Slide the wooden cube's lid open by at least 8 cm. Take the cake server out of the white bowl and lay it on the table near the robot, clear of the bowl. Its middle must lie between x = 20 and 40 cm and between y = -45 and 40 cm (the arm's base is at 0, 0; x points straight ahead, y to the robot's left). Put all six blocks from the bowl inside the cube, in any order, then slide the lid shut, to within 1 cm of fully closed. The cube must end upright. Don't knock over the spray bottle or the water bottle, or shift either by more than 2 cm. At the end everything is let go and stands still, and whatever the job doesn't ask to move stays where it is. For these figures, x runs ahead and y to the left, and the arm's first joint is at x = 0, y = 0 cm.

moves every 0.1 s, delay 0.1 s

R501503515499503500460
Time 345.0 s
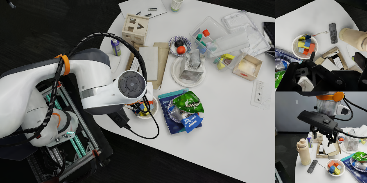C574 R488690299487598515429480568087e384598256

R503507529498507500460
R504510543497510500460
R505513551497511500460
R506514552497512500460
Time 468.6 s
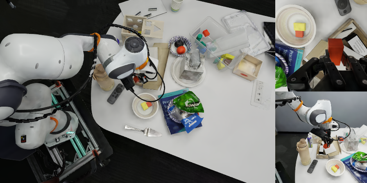C574 R507725336506600502449502586030e417595287

R505498551499501507490
R505500543499501506490
R506501545499500505490
R505503547499500504490
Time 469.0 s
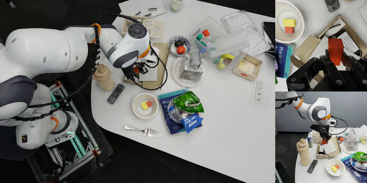C574 R506723348502600501449500586029e421597288

R505504552499501503490
R505504544499501503490
R505505545
R505505546
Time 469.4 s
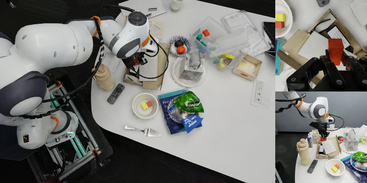C574 R505723360502600501448500585029e427599290

R505505551
R505505544
R505506545e529517520
R505506547499500502490e529518522
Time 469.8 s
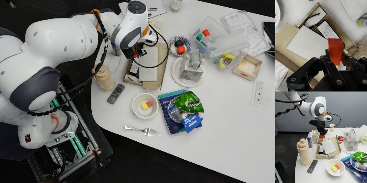C574 R504722372501600501448499585029e432601294

R505506551
R506507542
R506508542498501502490
R508509543498501502490
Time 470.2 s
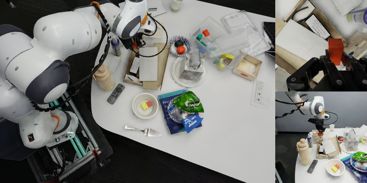C574 R502722385501600502447499585029e436604298

R508509548498502502490
R508510541498502502490
R507511543497502502490
R507511545497501501490
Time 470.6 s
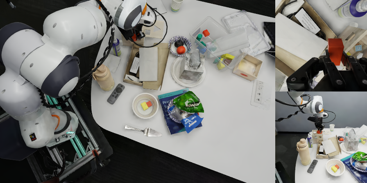C574 R502721396501600503446498584029e440608303

R507511550497501501490
R507511542497501501490
R507512542497502501490
R508513540497502501490
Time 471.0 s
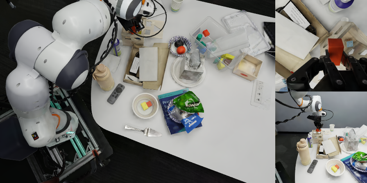C574 R501720408500600502445498584029e444613309

R509513540497502501490
R508514537497502501490
R509514529497502501490
R509515524497502500490
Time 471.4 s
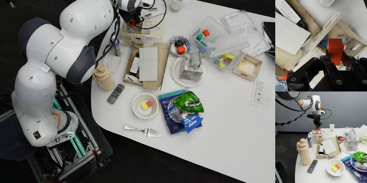C574 R500720418500600503445498584029e447618314

R509515520497502500490
R508514517497502500490
R507514515497502500490
R507514514497502500490
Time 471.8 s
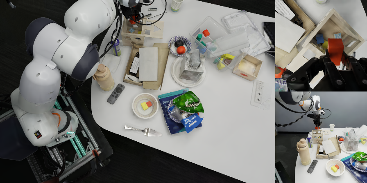C574 R501720423499600503445497584029e448622318

R507514513496502500490
R507515512496502500490
R507515511496502499490
R507515508496502499490
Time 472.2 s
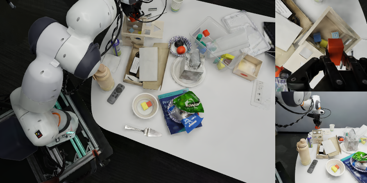C574 R501720426499600503445497583029e449624320

R507516505496502499490
R507515502497502500490
R507515501497502500490
R507515500497502500490e500511512
